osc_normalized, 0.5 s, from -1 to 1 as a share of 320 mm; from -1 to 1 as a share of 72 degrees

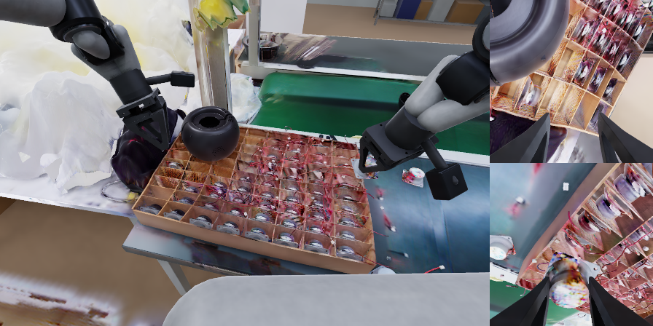R 373 -176 129, 23 10 -97, -42 91 -1, 33. L 430 222 146, -26 -33 -91, -92 -21 34, 41. Base. Camera 62 60 459, 70 0 -72, -1 -100 -1

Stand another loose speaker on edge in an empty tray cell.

[-0.015, 0.175, 0.117, 0.048, -0.106, -0.052, 0.51, -0.084, -0.053, 0.104, 0.065, 0.175, 0.189, 0.06, 0.000, 0.000, 0.000]
